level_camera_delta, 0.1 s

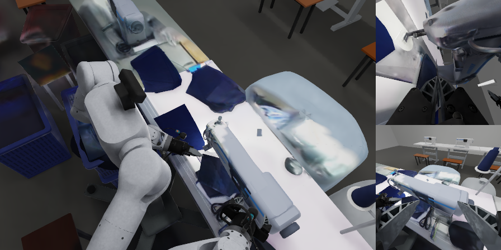R 206 833 200, 50 59 64, 79 0 -61, 82. L 60 1102 500, 93 21 -29, 15 -97 -20, 1. Camera 1180, 0 85 52, 100 0 0

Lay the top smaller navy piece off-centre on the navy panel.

L465500509499500502499
